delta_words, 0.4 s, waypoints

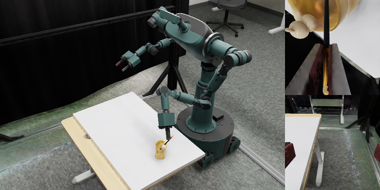R -168 1081 1957, -76 40 -52, -56 -1 83, 86. L 150 1158 1256, 9 77 -64, 48 53 70, 5. Camera 1268, 0 56 83, 100 0 0

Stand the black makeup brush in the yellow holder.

R right 1 down 3 near 1 tipaway 0 L left 4 down 6 near 1 tipaway 0 open 32
